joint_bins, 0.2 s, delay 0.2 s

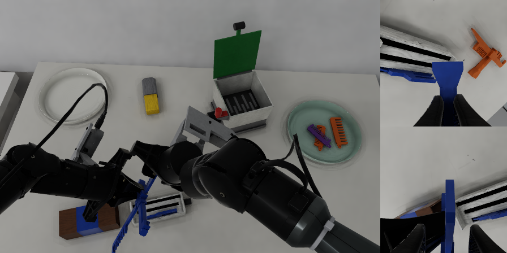R joints 49 108 -96 12 54 58, 287 106 171, 14 46 -88, -19 -86 -48, 35. L joints -9 85 -44 -53 49 -22, 270 151 116, 17 -63 -76, 72 -45 53, 12. Camera 89 31 688, 50 4 -86, 7 -100 0

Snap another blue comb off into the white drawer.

128 129 127 129 130 127 0 128 128 128 128 128 128 0
